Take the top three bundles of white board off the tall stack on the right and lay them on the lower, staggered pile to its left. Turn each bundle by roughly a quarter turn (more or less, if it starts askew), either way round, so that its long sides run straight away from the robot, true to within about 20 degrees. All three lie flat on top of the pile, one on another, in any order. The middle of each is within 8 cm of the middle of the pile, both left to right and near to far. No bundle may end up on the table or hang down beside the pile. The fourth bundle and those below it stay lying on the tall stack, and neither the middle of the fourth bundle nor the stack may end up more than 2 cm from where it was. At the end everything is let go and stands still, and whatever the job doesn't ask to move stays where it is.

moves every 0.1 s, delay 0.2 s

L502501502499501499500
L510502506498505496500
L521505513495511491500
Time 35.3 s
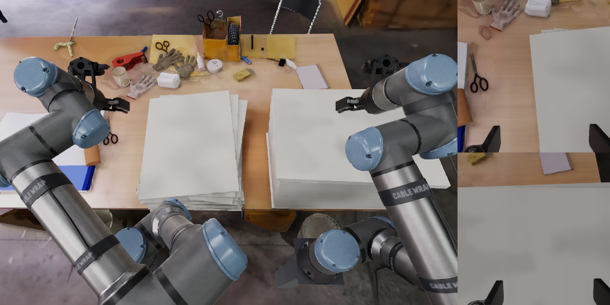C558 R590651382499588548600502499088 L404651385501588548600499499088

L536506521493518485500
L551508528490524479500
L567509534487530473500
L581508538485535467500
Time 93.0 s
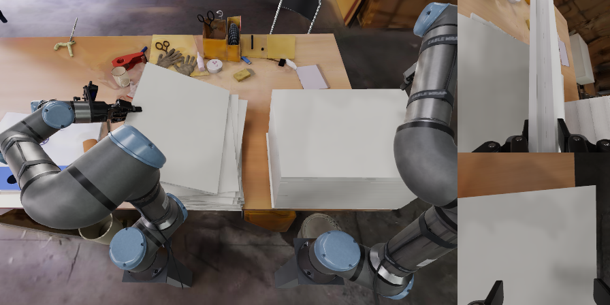C558 R650660408479598501598521495088 L408686414576549543557418493030

L492525501
L493526501
L493526501
L494526501
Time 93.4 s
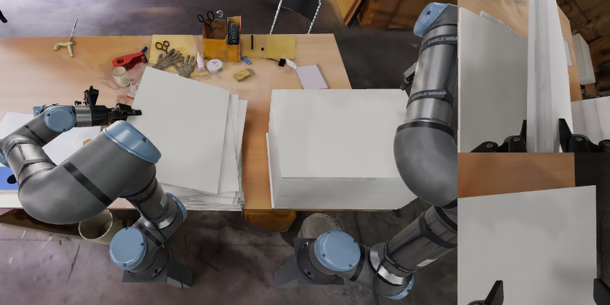C558 R650660408479598501598521495088 L406691415576549543557418493033

L494526501
L494526501
L494526500
L495526500
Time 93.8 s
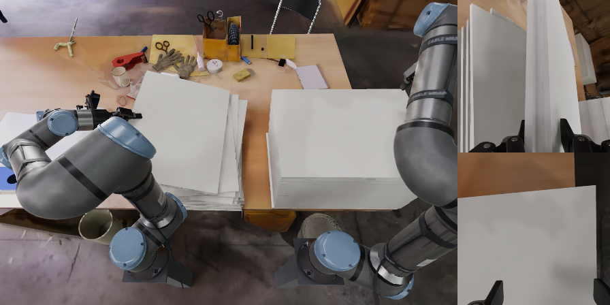C558 R650660408479598501598521495088 L404697415576549543557418493036

L495526500
L496526500
L497526500
L497525500
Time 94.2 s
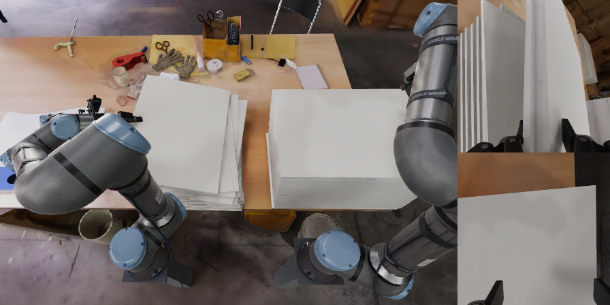C558 R650660408479598501598521495088 L403703415576549543557418493039

L498523500
L498521500
L498519500
L498518500
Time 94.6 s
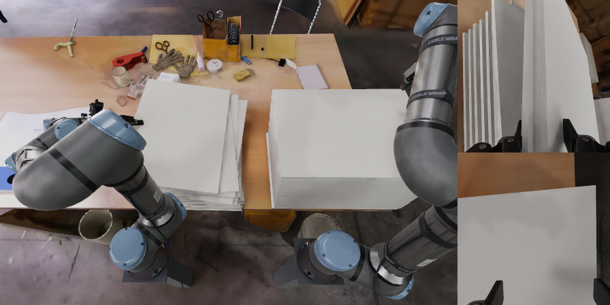C558 R650660408479598501598521495088 L402709415576549543557418494042

L498516500
L499514500
L499513500
L499512500
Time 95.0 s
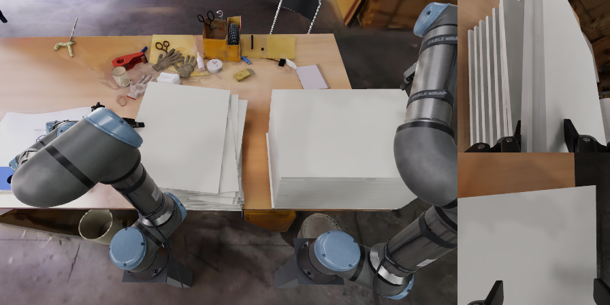C558 R650660408479598501598521495088 L402712415576549543557418494044

L500511500
L500510500
L500510500
L500509500
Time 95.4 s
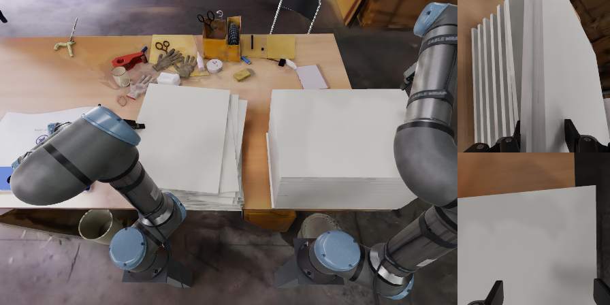C558 R650660408479598501598521495088 L401715416576549543557418494045

L500508500
L500508500
L500507500
L500506500
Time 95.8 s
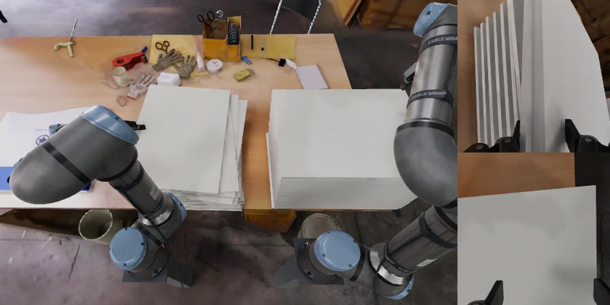C558 R650660408479598501598521495088 L401717416576549543557418494046

L500506499
L501506499
L501506499
L500506500
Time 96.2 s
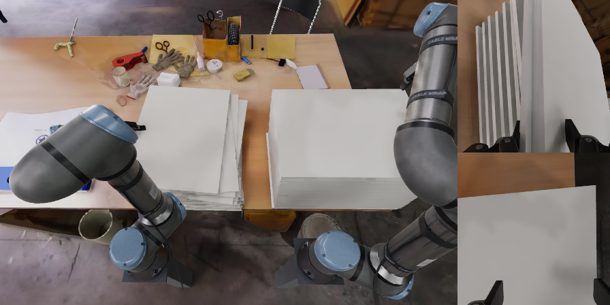C558 R650660408479598501598521495088 L401718416576549543557418494046

L500506500
L500506500
L500506500
L500506500
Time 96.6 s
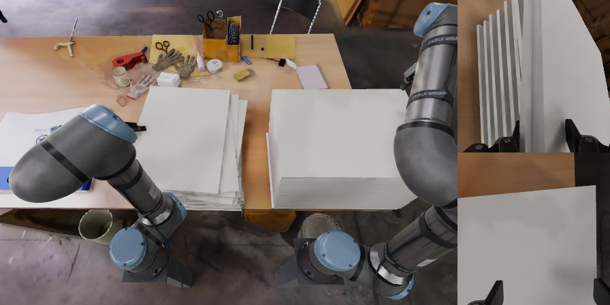C558 R650660408479598501598521495088 L401719416576549543557418494046

L500505500
L500504500
L500503500
L500502500
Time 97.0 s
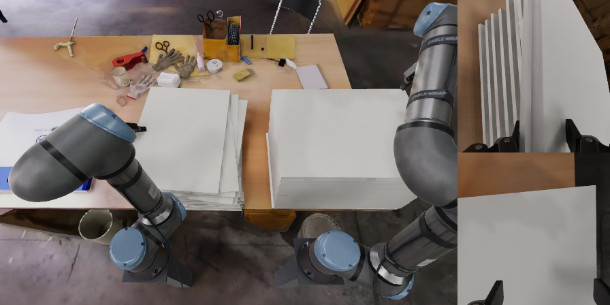C558 R650660408479598501598521495088 L401720416576549543557418494047

hold
hold
L500502500500501501540
L500502500500501501540
L500502500500501501540
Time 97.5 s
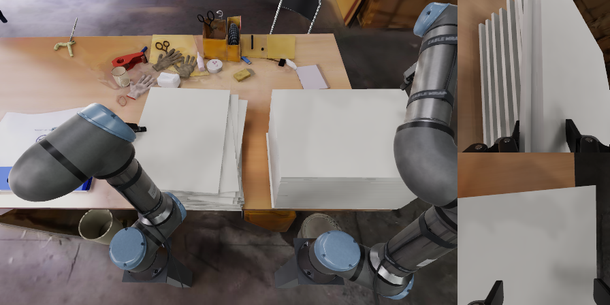C558 R650660408479598501598521495088 L401720416576549543557418494047

L499502499500500500540
L491496501500500500540
L483490503500500500526
L475479506500500500512
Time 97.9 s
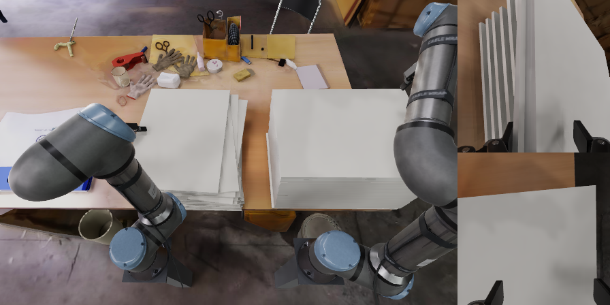C558 R650660408479598501598521495088 L401721416576550542558419493069

L471471507
L472451508
L474435508
L481444506
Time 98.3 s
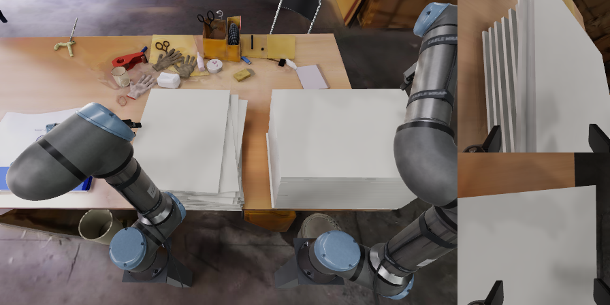C558 R650660408479598501598521495088 L397717417576550542558419493087

L488457504
L494474502
L497486501
L498494500
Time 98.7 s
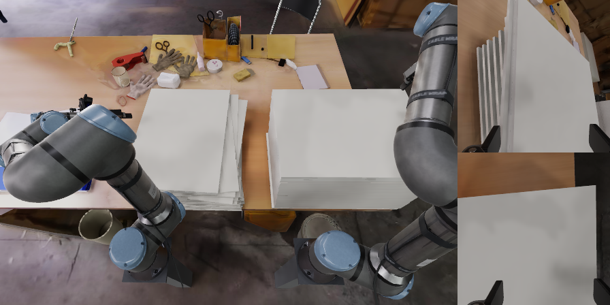C558 R650660408479598501598521495088 L392704419576550542558419493087

hold
L500503499
L501505499
L501505499
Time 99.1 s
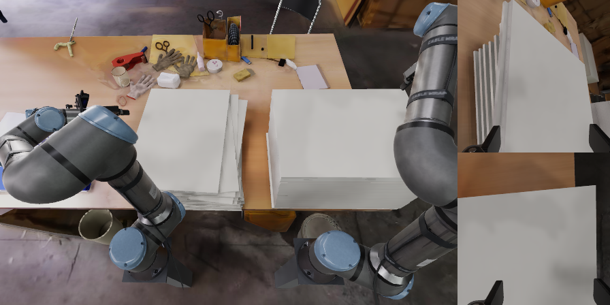C558 R650660408479598501598521495088 L391700419576550542558419493087

L501505500
L501504500
L501503500
hold
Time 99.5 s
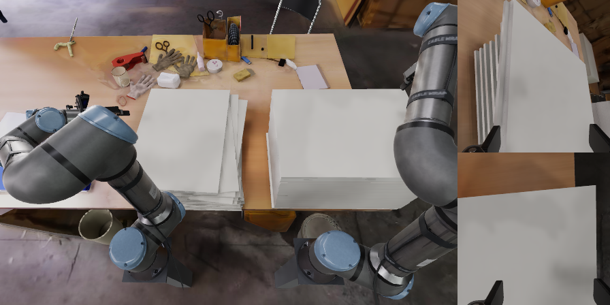C558 R650660408479598501598521495088 L391701419576550542558419493087

hold
hold
hold
hold
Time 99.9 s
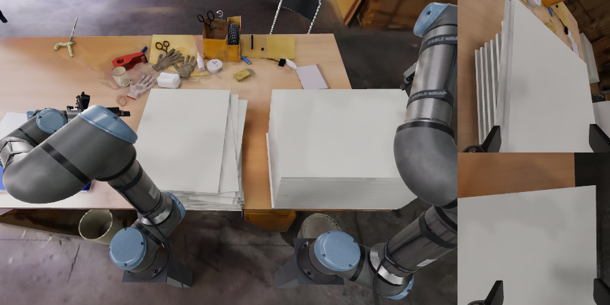C558 R650660408479598501598521495088 L391702419576550542558419493087

hold
hold
hold
hold
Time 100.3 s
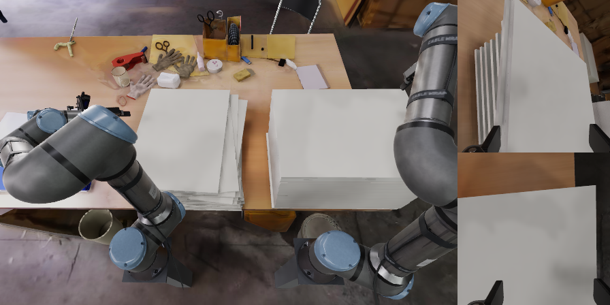C558 R650660408479598501598521495088 L391702419576550542557418493087

hold
hold
hold
hold
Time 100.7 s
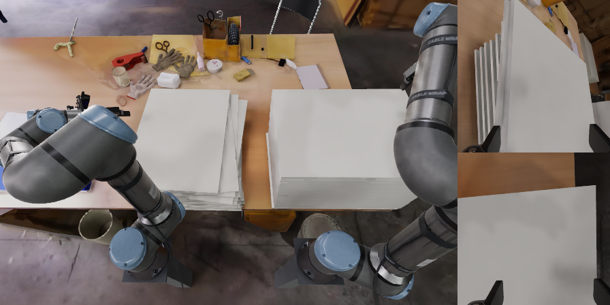C558 R650660408479598501598521495088 L391702419576550542557418493087

hold
hold
hold
hold
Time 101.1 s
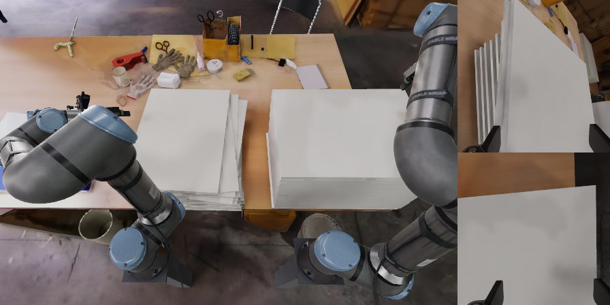C558 R650660408479598501598521495088 L391702419576550542557418493087

done
